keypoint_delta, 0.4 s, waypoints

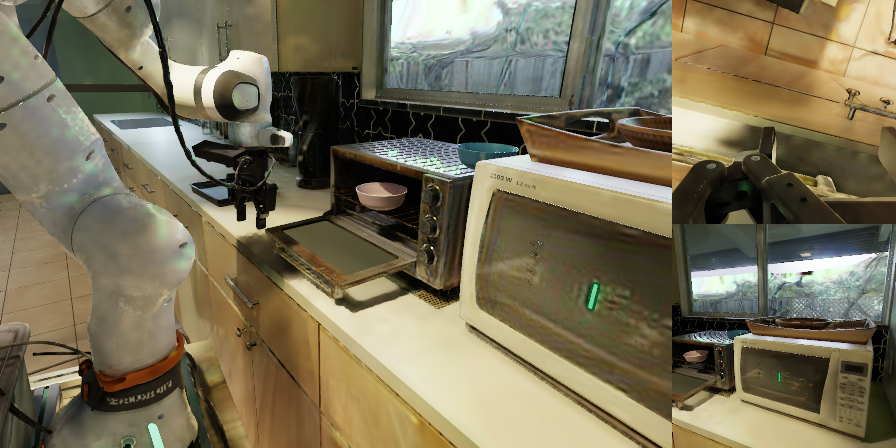R -187 315 897, -6 100 -2, -74 -3 67, 67. Camera 685, 0 34 94, 100 0 0

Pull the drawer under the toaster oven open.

R437534571540492537524509463
